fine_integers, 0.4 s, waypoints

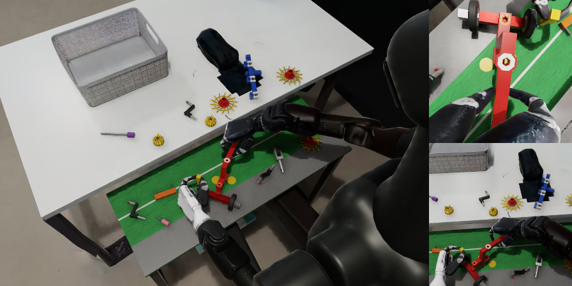R 445 41 -30, -19 34 -92, 68 72 13, 16, tips 1 92 166, -1 130 182, -14 93 121, -32 100 124, -51 106 119. L 423 169 -38, 64 -74 -19, 76 65 1, 13, tips -4 104 161, -4 143 167, 12 111 112, 28 109 113, 48 110 110. Camera -14 345 882, 48 -26 -84, -47 -88 0
44512,4098,-2996,-10110,-26290,-3655,1632,59,9184,16594,-105,12956,18216,-1373,9287,12097,-3226,9998,12404,-5122,10611,11901,42312,16880,-3828,7564,16372,-6129,1278,-351,10379,16145,-418,14305,16664,1209,11069,11186,2774,10890,11327,4823,10999,11041

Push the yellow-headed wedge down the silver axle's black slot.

44525,4092,-2990,-10106,-26301,-3651,0,63,9143,16614,-105,12934,18210,-1373,9287,12097,-3226,9998,12406,-5122,10611,11901,42085,17243,-4226,7671,16370,-5825,0,-352,10366,16150,-418,14308,16665,1207,11070,11182,2775,10890,11331,4822,10999,11037
